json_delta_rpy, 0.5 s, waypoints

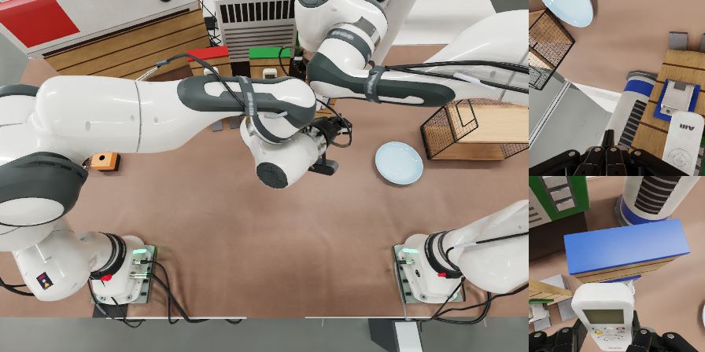R 512 -140 320, 29 -23 -93, -33 -94 13, 48. L 365 -190 311, 69 -56 -46, 40 82 -41, 0. Camera -53 22 929, 36 1 -93, 0 -100 -1

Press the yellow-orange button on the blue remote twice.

{"right": {"position": {"x": 23.3, "y": -37.7, "z": 0.2}, "rotation": {"roll": -0.1, "pitch": -25.1, "yaw": 12.9}, "grip": 0.10}, "left": {"position": {"x": -26.2, "y": 23.4, "z": -7.3}, "rotation": {"roll": -0.1, "pitch": -0.6, "yaw": -0.7}}}
